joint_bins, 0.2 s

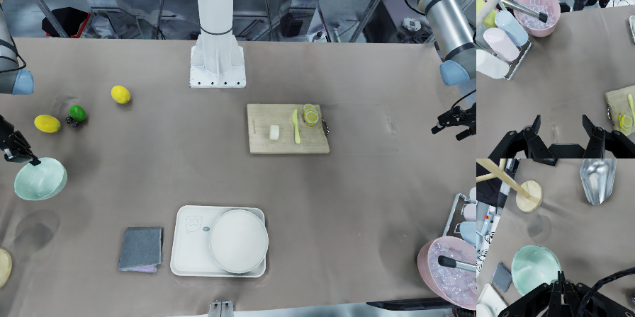R joints 66 -90 96 -53 127 106, 546 -574 145, 26 14 -96, -84 -47 -29, 2. L joints -86 -91 -93 -100 -143 0, 526 736 218, 7 -14 -99, -23 -97 12, 87. Camera 857 2 808, -41 8 -91, 6 100 6

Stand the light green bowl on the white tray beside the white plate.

127 130 128 127 127 129 0 128 128 128 128 128 128 255
